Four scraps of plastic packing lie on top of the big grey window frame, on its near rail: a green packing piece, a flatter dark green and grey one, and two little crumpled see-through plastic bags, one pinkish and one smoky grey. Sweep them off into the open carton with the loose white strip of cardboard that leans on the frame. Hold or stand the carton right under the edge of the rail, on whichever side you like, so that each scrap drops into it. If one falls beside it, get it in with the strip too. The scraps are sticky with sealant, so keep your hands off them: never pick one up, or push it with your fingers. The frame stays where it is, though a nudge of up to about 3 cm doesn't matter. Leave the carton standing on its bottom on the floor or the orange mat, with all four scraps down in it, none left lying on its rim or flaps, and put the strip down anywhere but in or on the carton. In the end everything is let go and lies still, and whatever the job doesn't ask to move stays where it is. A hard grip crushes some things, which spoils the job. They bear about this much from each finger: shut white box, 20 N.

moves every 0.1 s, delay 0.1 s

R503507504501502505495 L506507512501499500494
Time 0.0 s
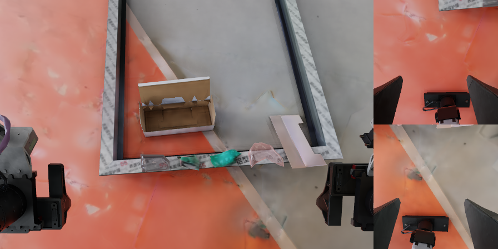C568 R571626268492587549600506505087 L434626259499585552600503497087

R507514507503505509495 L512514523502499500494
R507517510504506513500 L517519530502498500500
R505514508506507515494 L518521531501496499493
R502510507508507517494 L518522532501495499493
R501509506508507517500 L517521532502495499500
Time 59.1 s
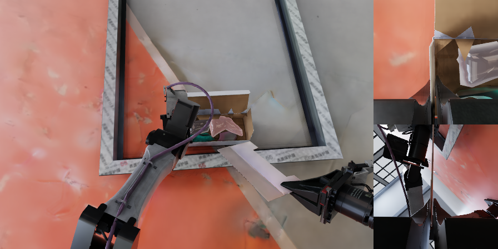C568 R554642277437552558506577437002 L491698318497578563600501504002

hold
hold
R514502506503503498499 L500501501
R528505511505507496499
R535507514506508495499
R537511516506508494499 L500502500
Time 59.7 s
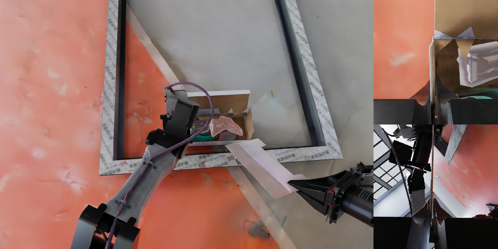C568 R560642278441551563504579439002 L491697318497578563600501504002

R539514517506508494499 L500503500
R538516517504507494499 L500503500
R537521518504507495499 L500504499
R536524521505507495499 L500505499
R533525519505507496499 L500505499
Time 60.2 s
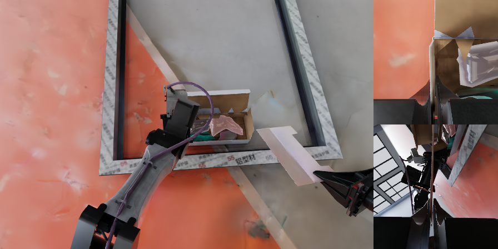C568 R577645285456548576504586449002 L492697318497577564600501504002

R523533519503505498499 L499506498
R515539519503504500499 L499506498
R509542518501503502499 L499507498
R504545517500502504499 L499507497
R501546519501501503499 L499508497
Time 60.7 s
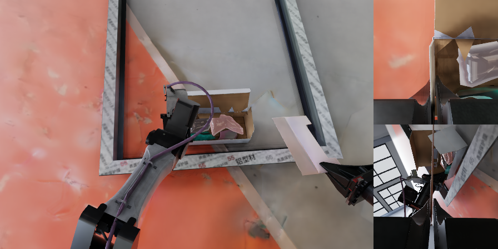C568 R585656291463542583506590457002 L492697319497577564600501504002

R498545518501501504499 L499508497
R496546517500500504499 L498508497
R493547517500499504499 L498509496
R493544516500499504499 L499509496
R492541511499499504499 L499509496497500501500
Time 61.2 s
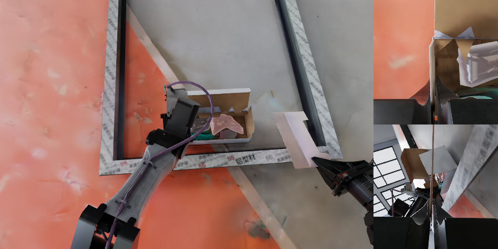C568 R587671298465535587505593464002 L492697319497576565600500504002

R492536508498499504499 L498509496497500501500
R492526505498499503499 L498508496
R492519503497499502499 L499508496
R493514503 L499508496
R494513503 L499508497
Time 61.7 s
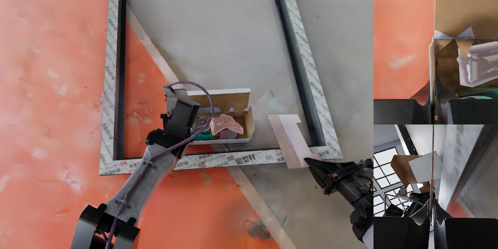C568 R587680299465534587502593464002 L492697319497577564600501504002

R494513503499498501529 L498507498498500501512
R493512503499498501529 L496506498498500501512
R496508496498498501521 L497496498499500501508
R499505489 L498487499
R504497479 L499474501
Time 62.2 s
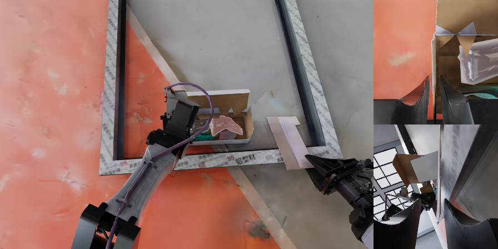C568 R586682299465536586501592462030 L491699317496579561600502504014

R510486471502497499500 L500459504
R514475470505497497500 L502449509505500498500
R512459473507496496500 L504436512507500497500
R508448476507495496500 L503425511508500497500
R508435483509494494500 L504420502512500497509
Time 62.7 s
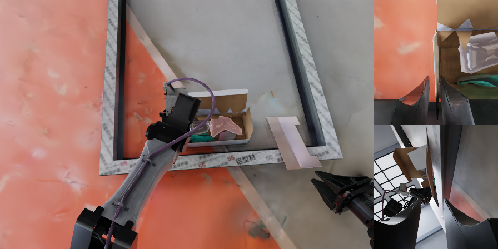C568 R590676284464541584493589454030 L490689315494583556600505504014

R512425490512494492500 L505419492515500497509
R510443498512495491500 L503430486515500498517
R507466503511495492500 L503447482512500499513
R502484504507496495500 L504465484509500500507
R501489504505496497500 L503477487507500500500
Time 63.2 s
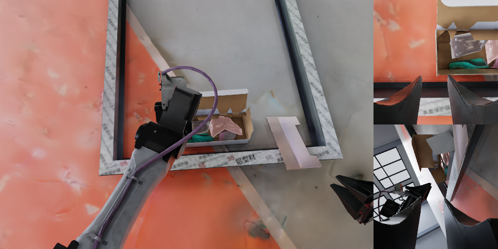C568 R593659281465538586499591459030 L491671312495575565600502505035

R502489504505497497500 L502478489507500500500
R502489504505497497500 L502474490507500500500
R502491504504498498500 L502470492508500499500
R502494503503498499500 L502469492509500499500
R501498502 L502471492508500499500
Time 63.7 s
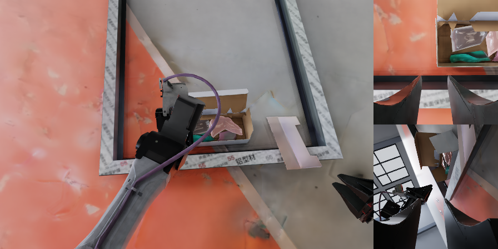C568 R593657282463535586502593463030 L491671309494574567600503505035

L502474493507500499500
R501503501 L502477496506500499500
R501503501 L502479497506500499500
R501503501 L502479498506500499500
L502479498506501499500
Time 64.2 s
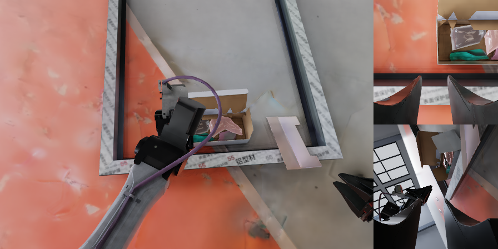C568 R593656282462534586502593464030 L491669307494573568600503505035

L502478498506501499500
L502481498505501499500
L501488499
L500497500
L499503500
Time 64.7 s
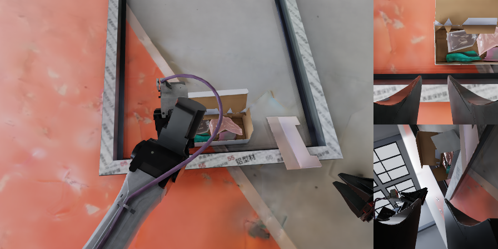C568 R593657282462535586502593464030 L492663307495569572600501505035

L500504500
L500504500
L500503500
L500503500
L500503500
L500503500
L500502501
L500502501
L501502501
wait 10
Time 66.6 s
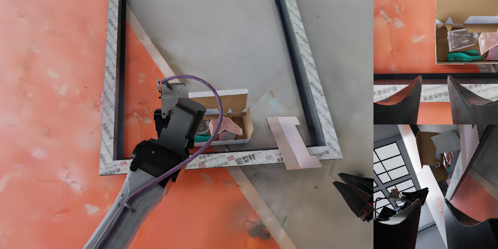C568 R594657282462534586502593464030 L491664307495569572600502505035

done
